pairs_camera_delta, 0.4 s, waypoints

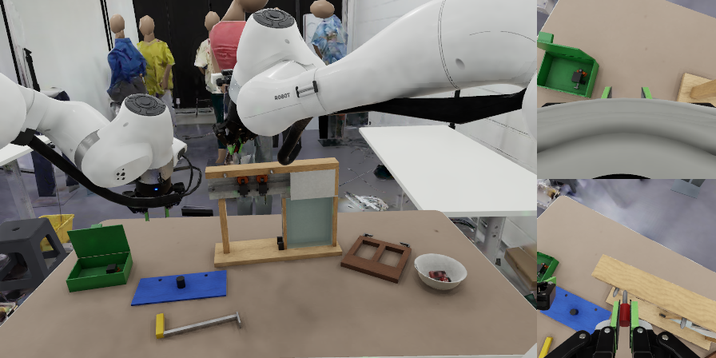R -82 -77 841, -27 54 80, 87 -21 44, 14. L -278 84 871, -19 63 76, 92 -15 35, 43. Camera 581, -4 -93 -37

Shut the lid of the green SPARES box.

R: position x=-25 y=+60 z=-6 rotation rx=+15.9 ry=+14.4 rz=+11.7 grip=-14 | L: position x=-90 y=-6 z=+8 rotation rx=-23.6 ry=+9.9 rz=-4.7 grip=-1
